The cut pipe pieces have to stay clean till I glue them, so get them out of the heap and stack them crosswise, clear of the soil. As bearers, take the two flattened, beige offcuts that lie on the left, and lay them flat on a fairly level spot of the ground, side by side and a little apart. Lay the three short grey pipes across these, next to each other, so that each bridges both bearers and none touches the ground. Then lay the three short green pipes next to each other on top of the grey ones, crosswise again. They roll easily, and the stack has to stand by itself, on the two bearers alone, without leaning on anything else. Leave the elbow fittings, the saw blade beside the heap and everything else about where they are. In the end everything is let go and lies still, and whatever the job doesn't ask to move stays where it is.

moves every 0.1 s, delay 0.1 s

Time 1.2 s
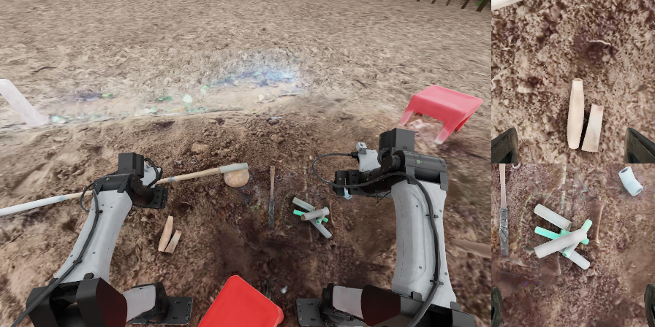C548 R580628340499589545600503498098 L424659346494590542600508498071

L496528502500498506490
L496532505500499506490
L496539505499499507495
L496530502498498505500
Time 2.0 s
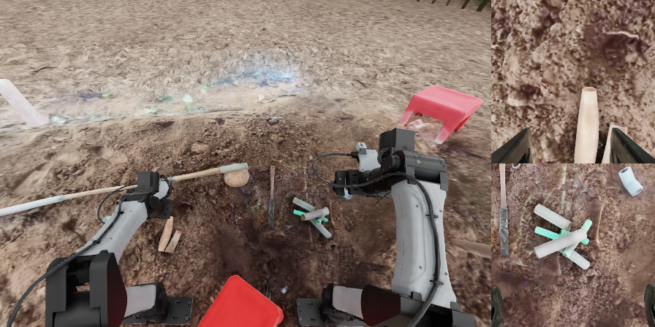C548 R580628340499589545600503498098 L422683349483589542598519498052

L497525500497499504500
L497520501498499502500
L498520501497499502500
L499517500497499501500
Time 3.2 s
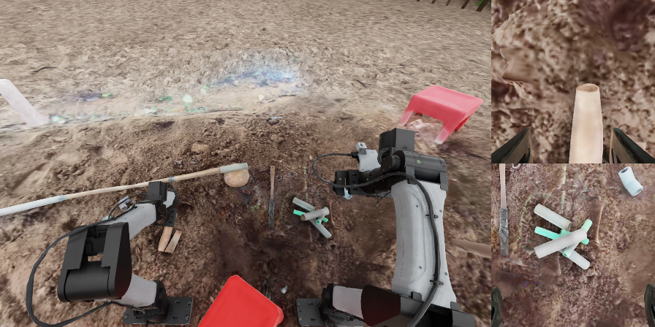C548 R580628340499589545600503498098 L421697348482592535598521497052

L499502500
hold
hold
L499500502
L499500502
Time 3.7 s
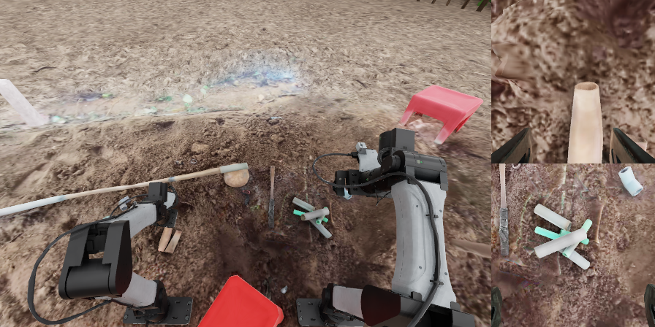C548 R580628340499589545600503498098 L421698348482592535598521497052

hold
hold
L499502500
L499504499498500501500
L500510496496500500500
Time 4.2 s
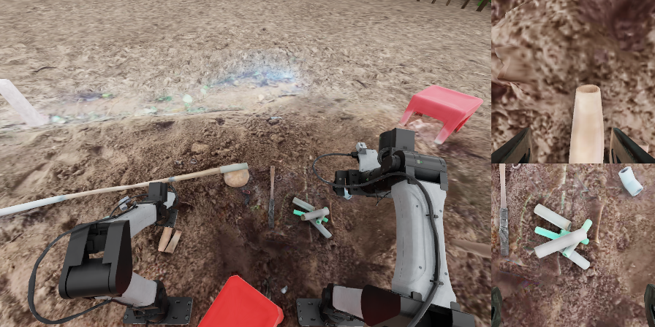C548 R580628340499589545600503498098 L421698348481592535598521498052

L500513495494500500500
L500515494494500500500
L500515494494500500500
L500513495495500500500
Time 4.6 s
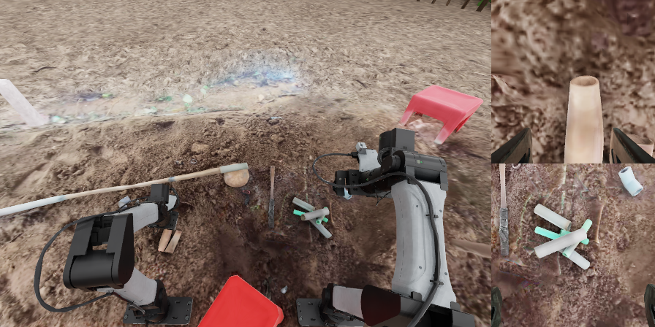C548 R580628340499589545600503498098 L421703346481594529598521496052

L500508497497500500500
L500506498498500500500
L500506498498500500500
L500508497497500500500
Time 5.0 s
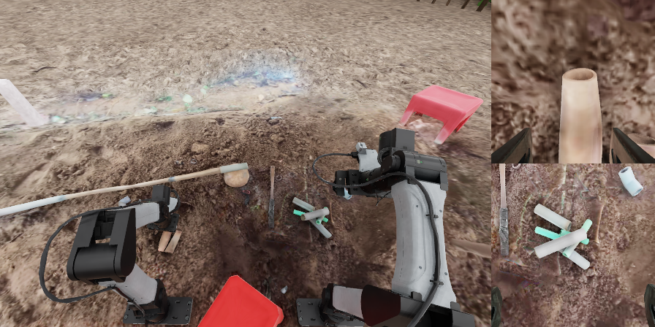C548 R580628340499589545600503498098 L421706345482595525598520496052

L500509497497500500500
L500507497497500500500
L500506497
L499504499
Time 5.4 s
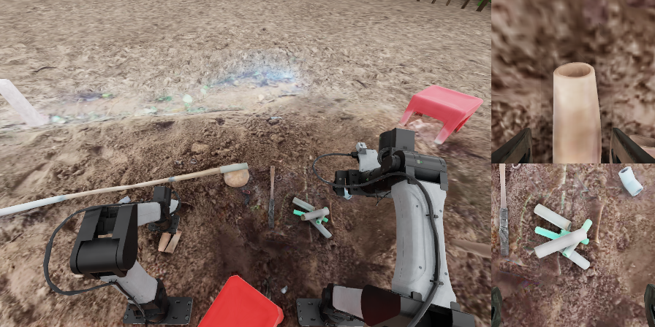C548 R580628340499589545600503498098 L421709344482596522598519495052

L499502499
hold
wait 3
L500500500499500500494
L500500500499500500494
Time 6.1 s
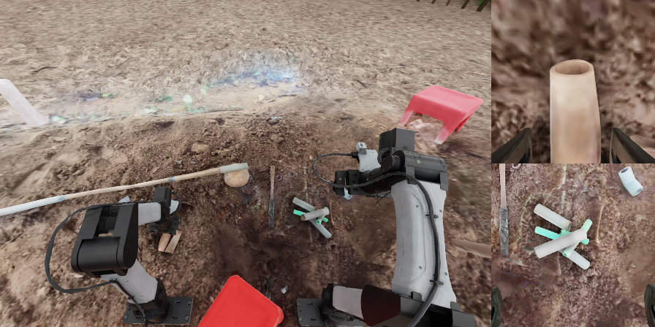C548 R580628340499589545600503498098 L421709344482596521598519495049

L500500501500500500488
L500499501500500500488
L500499501500500500488
L500499501500500500488
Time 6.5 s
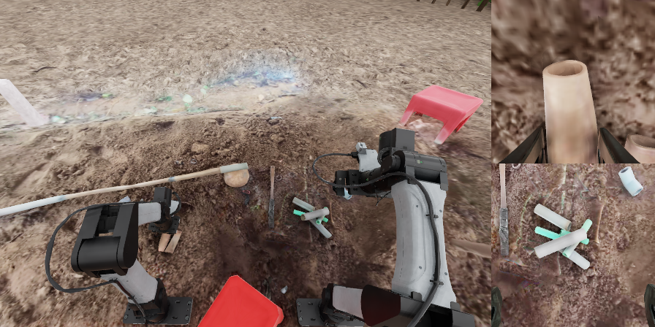C548 R580628340499589545600503498098 L421710343482596521598519495034

L499499501500500500488
L499499501500500500488
L500499501500500500494
L500499501500500500494
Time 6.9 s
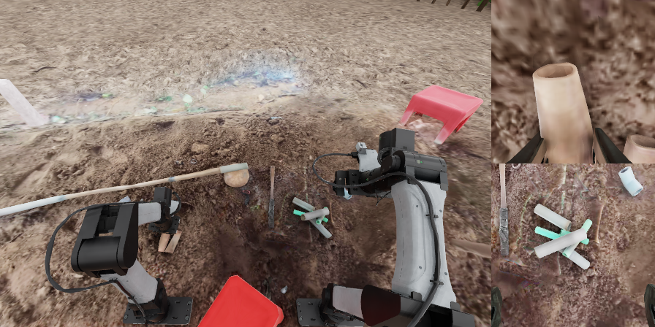C548 R580628340499589545600503498098 L421710343482596521598519495030

L500495503502500500494
L500490505504500501504
L499476512509500501500
L499461518515500501500
L509447517512500498500
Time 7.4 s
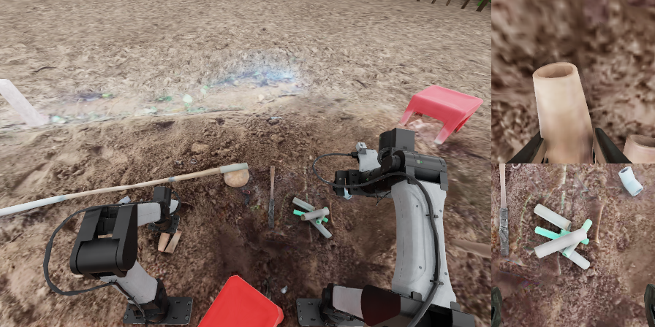C548 R580628340499589545600503498098 L421705346481595527598520496030

L520442511505501495500
L534454514502501492500
L542464522505499491500
L548477516503498489500
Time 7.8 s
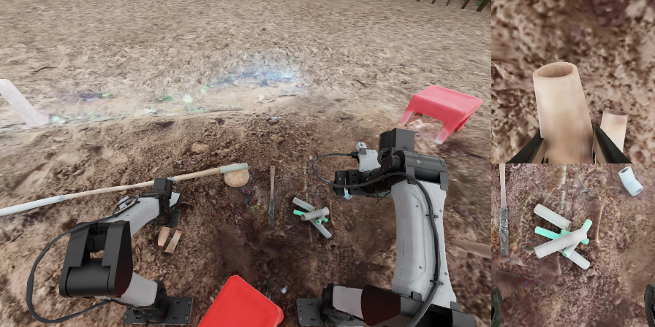C548 R580628340499589545600503498098 L427695345484596525598519492030

L534485511503497491500
L535490511501496491500
L539493509499496490500
L548493510498497489500
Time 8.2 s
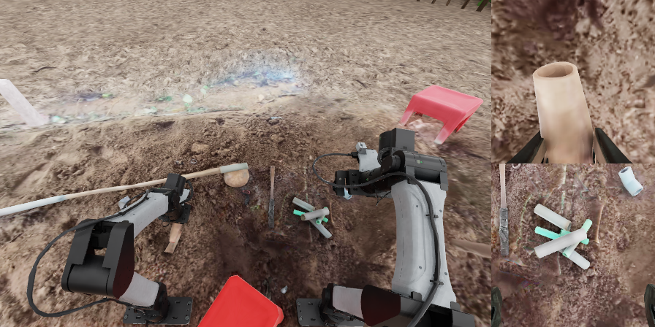C548 R580628340499589545600503498098 L439693347490597523599512492030

L536492509500497491500
L537492509500496490500
L541493508499496490500
L550494508498497489500
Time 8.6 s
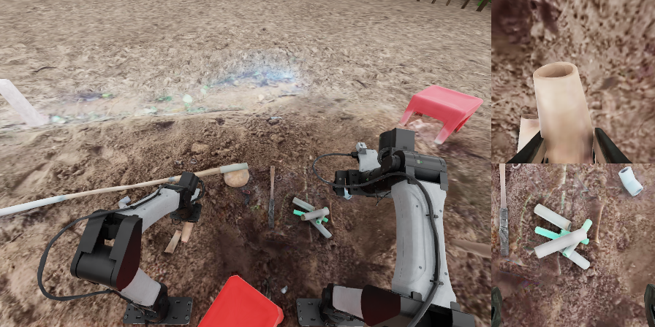C548 R580628340499589545600503498098 L450693348496598520599506492030

L538493507499497490500
L538493507498496490500
L542493507497496490500
L551494507497497489500
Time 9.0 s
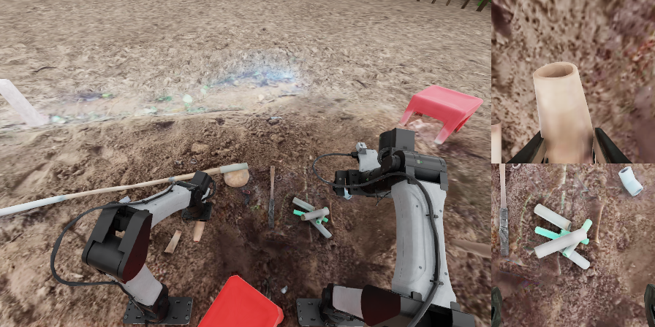C548 R580628340499589545600503498098 L461694348501599517600500492030

L539494505498497490500
L539494505497496490500
L543494506497496489500
L553494506496497488500
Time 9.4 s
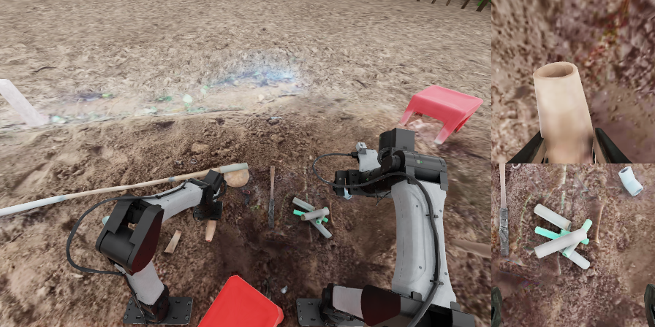C548 R580628340499589545600503498098 L471696349507599514600494493030

L540493504497497490500
L540496503497496489500
L542499503496496489500
L547501504496497489500
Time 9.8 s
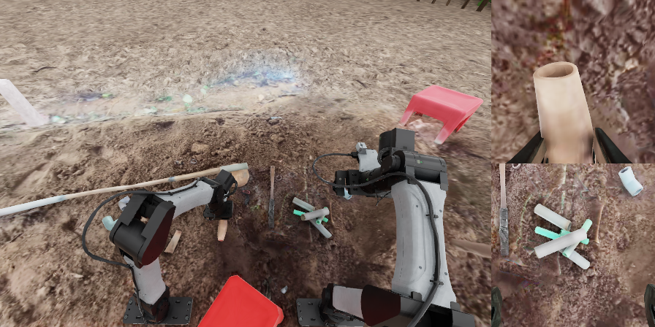C548 R580628340499589545600503498098 L483698349514599510599487495030

L541499504497497490500
L533501504497497492500
L528502504498497494500
L525504503498498496500
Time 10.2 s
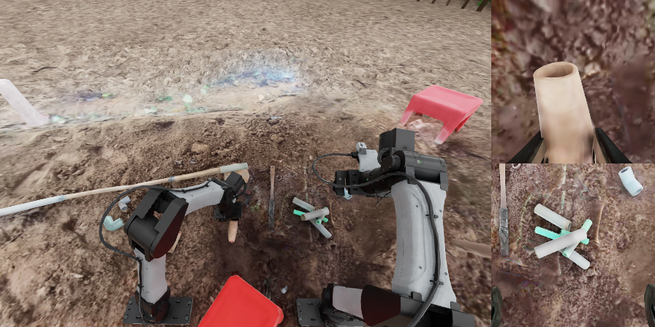C548 R580628340499589545600503498098 L491701349517598507598483497030

L523502503498498497500
L521499505499498496500
L520498506500498496500
L516496505500499496500
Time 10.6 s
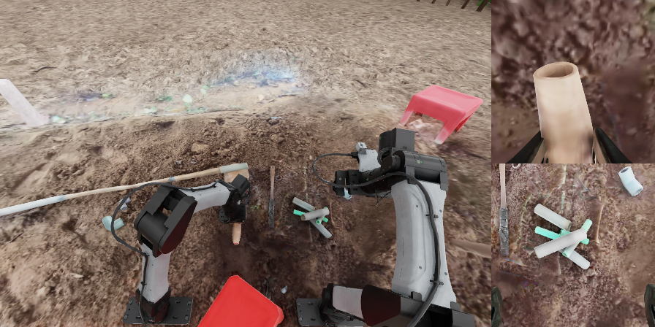C548 R580628340499589545600503498098 L495705348517599504599483498030

L516497505500499496500
L515498505500499496500
L515500505500499496500
L514499505500499497500
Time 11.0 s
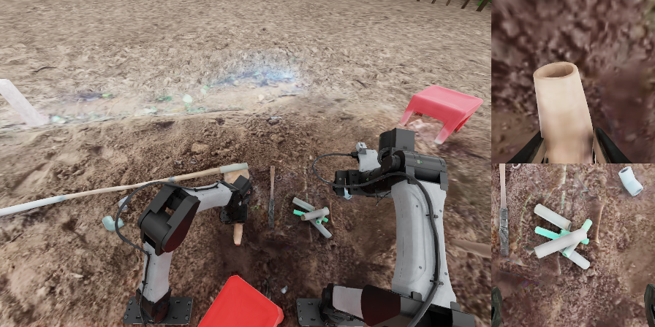C548 R580628340499589545600503498098 L496706348516599504599484498030

L514496505500499496500
L513494505500499496500
L513492506501499496500
L513492506501499496500
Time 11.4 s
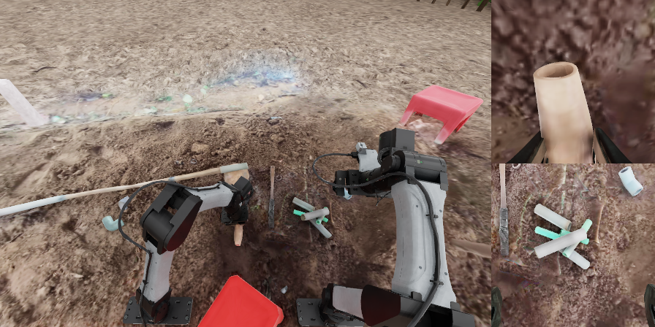C548 R580628340499589545600503498098 L496707348516599503599484499030

L513492506501500496500
L513492506501500496500
L513492506501500496500
L512492505500500496500
L512492505500500496500
L510494503500499497500
L507496501
L507496501
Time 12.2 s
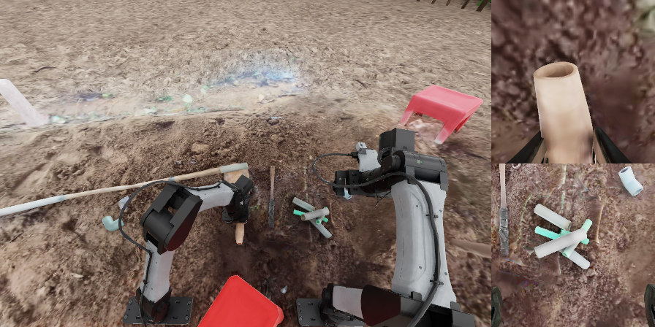C548 R580628340499589545600503498098 L497706349517598504598483498030

L507496501
L506496501
L506496501
L506496502
L506496502
L506496502
L506496501
L506496502
L505497501
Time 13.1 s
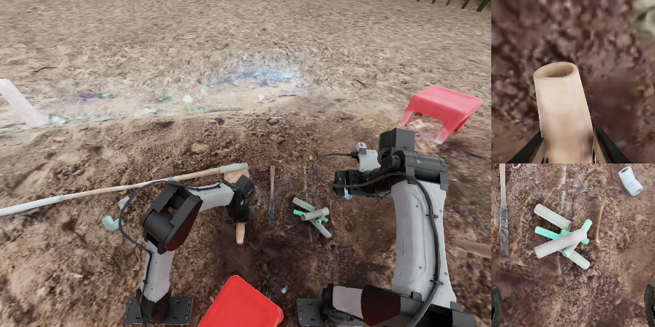C548 R580628340499589545600503498098 L498706349518598504598482499030

L505497500
L505498500
L505498500
L505498500
L505497500
L505497500
L503498500
L502498500
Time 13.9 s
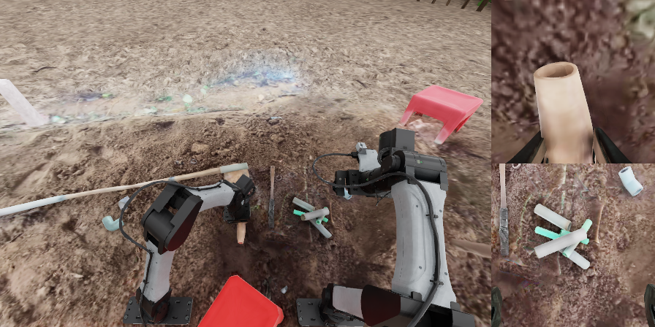C548 R580628340499589545600503498098 L498706349518598504598482499030

L502498500
L504500498
L506502497499500500500
L505505496498500500500
L503507496497500501500
L502507497
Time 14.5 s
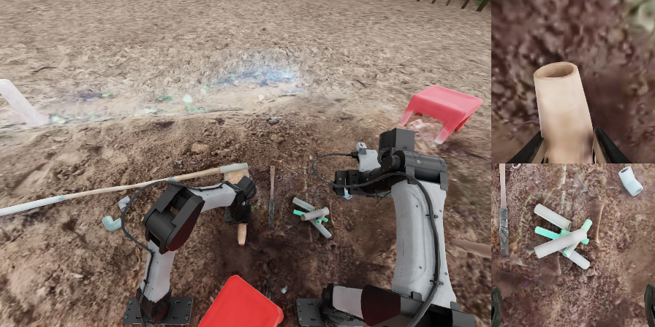C548 R580628340499589545600503498098 L499708348518598503598482499030

L502507497498500501500
L502504498
L501505498498500500500
L501505499498499500500
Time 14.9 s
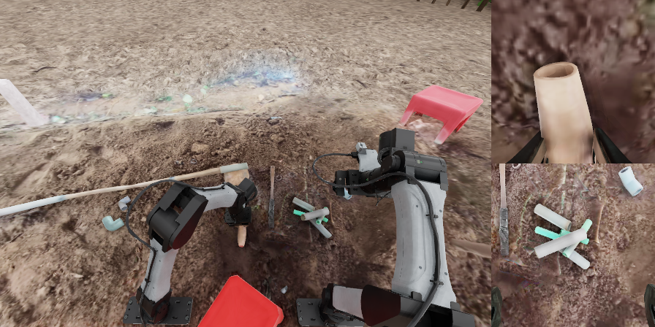C548 R580628340499589545600503498098 L499710347516599501599484499030

L501504499
L501504499
L501504499
L501504499
L501504499
L501504499
L501504499
L501504499
L501502500499500500514
L502499500500500499514
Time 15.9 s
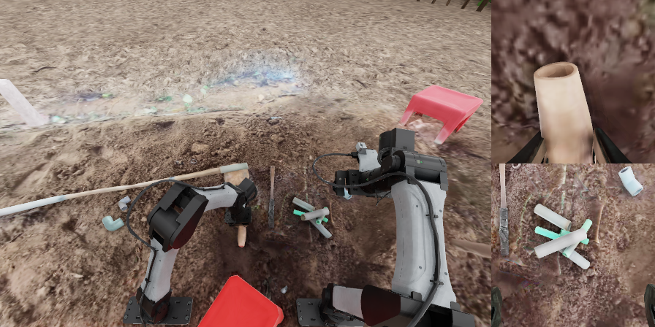C548 R580628340499589545600503498098 L499710347516599500599484499035

L502499500500500499509
L502496501
L502496501
L502496501
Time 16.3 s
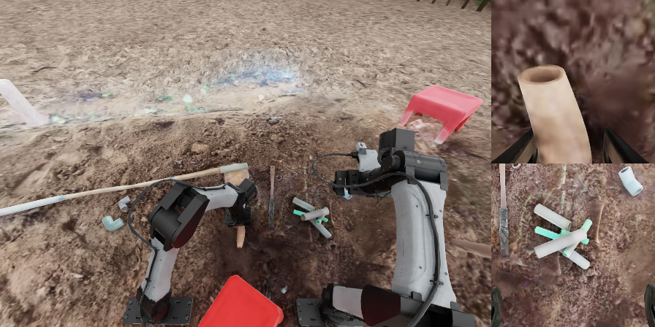C548 R580628340499589545600503498098 L499711347516599500599484500043

L502496501
L502496501
L501496501
L501497501
L501497501
L501497501
L501497502
L501497502
L501497502
L501497502
L501497502
L501497502
L501497501
L501497501
L501497501
L501497501
L501497501
L501497501
L501497501
L501497501
L500497501
L501492502502500499500
L502488503503500498500
L505473507506500495500
L507461510509500493500
L492454506508501498500
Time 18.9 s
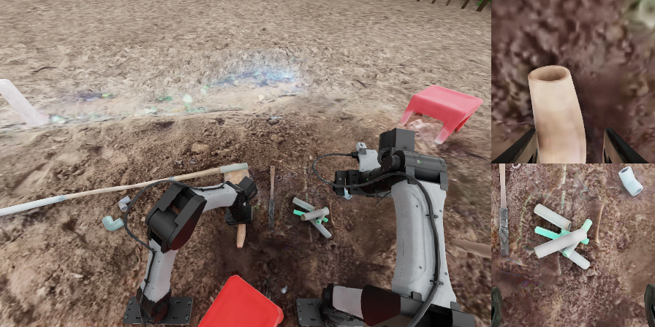C548 R580628340499589545600503498098 L501706348519598503598481499043

L474453501506502504500
L460470498504503508500
L454485502505504509500
L447499500504504511500
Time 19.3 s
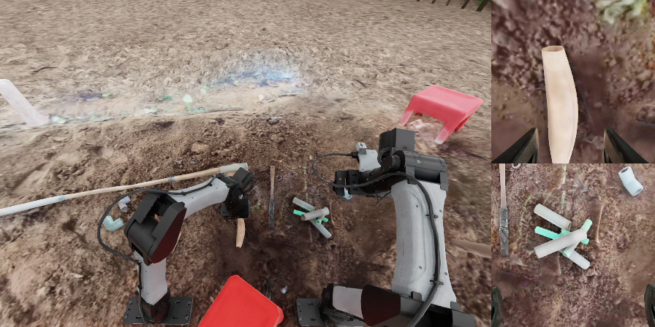C548 R580628340499589545600503498098 L496691348520597509598480496043

L456509493501504511500
L455512490500504512500
L451511490500504512500
L443511490501504513500
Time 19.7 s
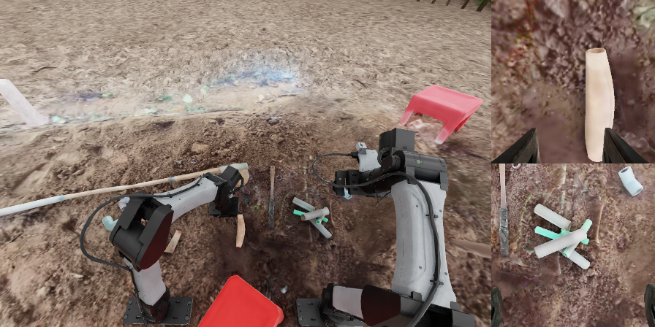C548 R580628340499589545600503498098 L484690348514598511599487494043

L455509491501504511500
L456510490501505512500
L453511490500505512500
L444511490501504513500
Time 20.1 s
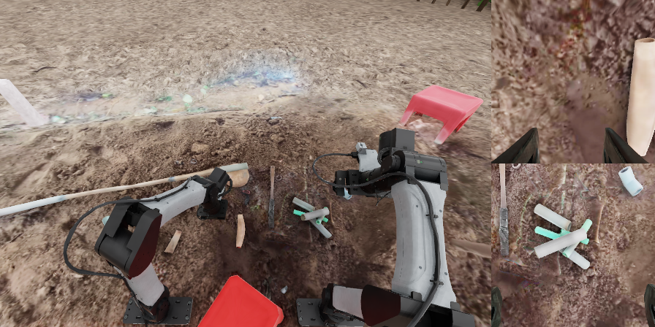C548 R580628340499589545600503498098 L473690346508599513599493492043

L457510491500504511500
L458509490501504511500
L454511489500504511500
L445511488500504513500
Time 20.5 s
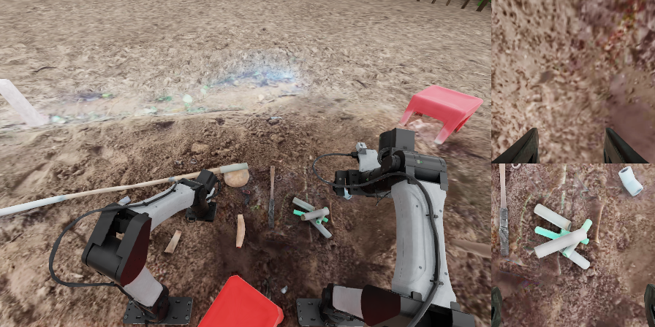C548 R580628340499589545600503498098 L460691345501599516600500490043

L458510490500504511500
L459512488500505511500
L456514486499505511500
L451515484499504512500
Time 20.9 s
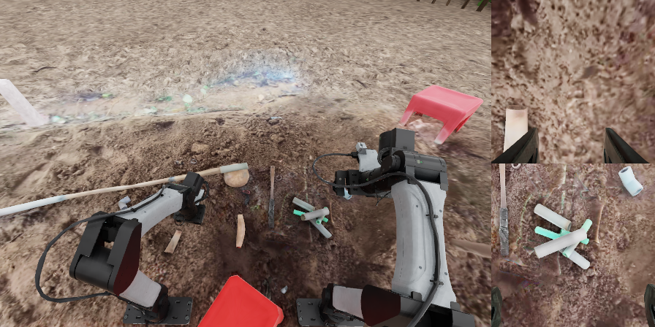C548 R580628340499589545600503498098 L448692344495598519599507489043

L460514486498504511500
L467516485495504509500
L472518485493504507500
L474519484493503506500
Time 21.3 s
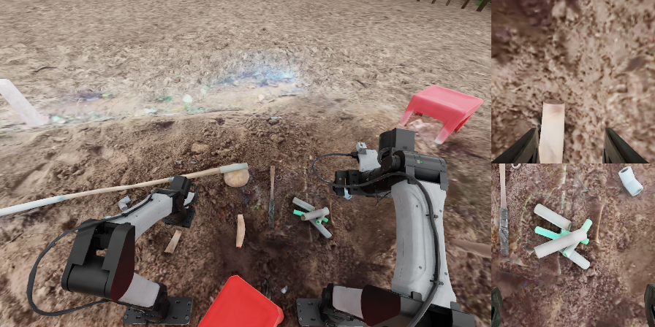C548 R580628340499589545600503498098 L439694343490598520598512488043

L478519484492503506500
L481519483492503505500
L482519483492502505500
L485519483492502505500
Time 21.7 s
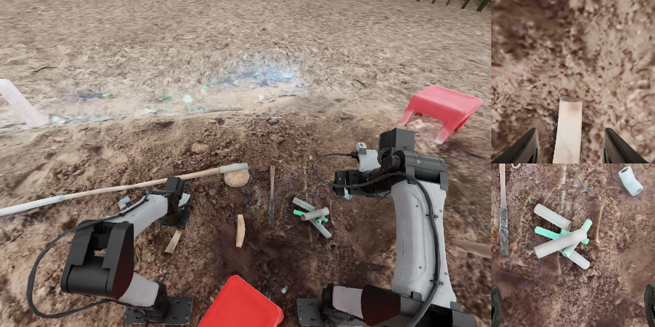C548 R580628340499589545600503498098 L435695342489598519598513486043

L487520483492501504500
L488521483491501504500
L487523482491501504500
L488522483491501504500
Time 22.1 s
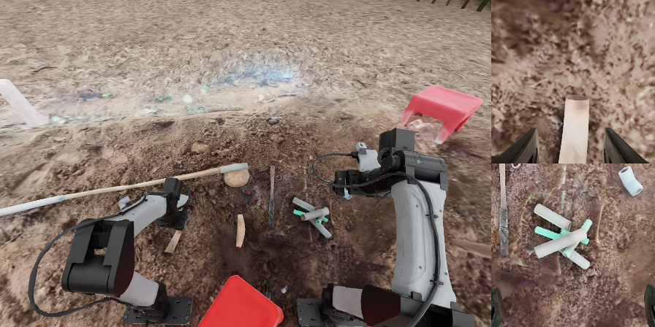C548 R580628340499589545600503498098 L434696342489598517598514485043

L490519483492501504500
L491516484493501503500
L491515484493500503500
L492515485493500503500
